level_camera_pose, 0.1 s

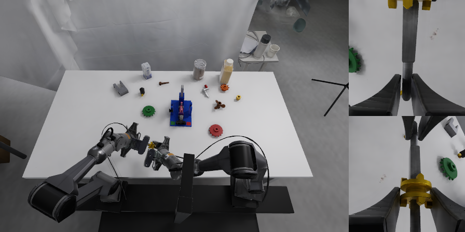R -83 838 344, -53 52 67, 33 -60 73, 33. L -172 829 376, 18 88 44, -36 47 -81, 10. Camera 927, 1 85 52, 100 -2 0
R479710336447552567533440573033 L457707344518588544464547419010

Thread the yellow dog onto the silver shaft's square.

R478710337447552567532439573023 L458707344518588543465547419000
